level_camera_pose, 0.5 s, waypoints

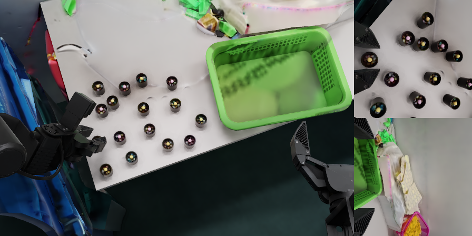R 290 664 217, 7 29 96, 100 -1 -7, 108. L -211 950 262, 24 90 36, 82 0 -57, 37. Camera 1015, 0 95 31, 100 0 0
R572666304507529596600499493108 L447738315524590536582500443037

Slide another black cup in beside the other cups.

L447748314524590535582500443016
